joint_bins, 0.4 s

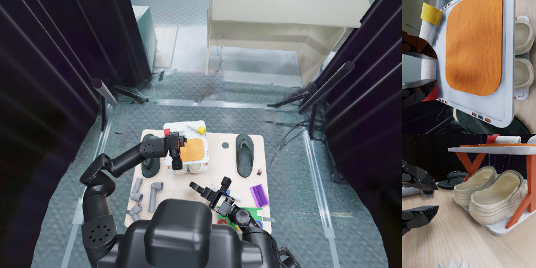R joints 18 -34 26 -121 -99 23 -19, 299 -4 87, 48 73 -48, -17 -46 -87, 29. L joints -57 34 -59 -104 -60 -27 -88, 522 91 219, 55 6 -83, -14 99 -2, 38. Camera 58 -46 1233, 44 1 -90, 5 -100 1

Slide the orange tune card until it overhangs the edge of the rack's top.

126 129 118 148 89 147 144 81 112 109 113 157 134 130 134 107
